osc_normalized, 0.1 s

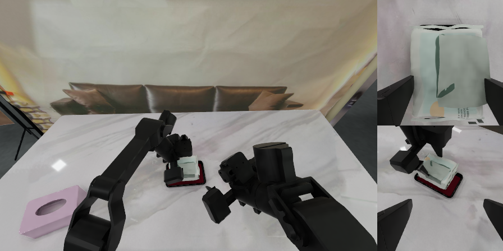R 358 -98 206, 59 41 -70, 57 -82 0, 85. L 481 23 81, 7 -37 -93, -100 -9 -3, 74. Camera 157 -10 617, 71 0 -70, -1 -100 -1

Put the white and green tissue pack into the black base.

[0.000, 0.000, 0.000, 0.000, 0.000, 0.000, -1.00, 0.000, 0.000, -0.003, 0.000, 0.000, 0.000, -0.62]
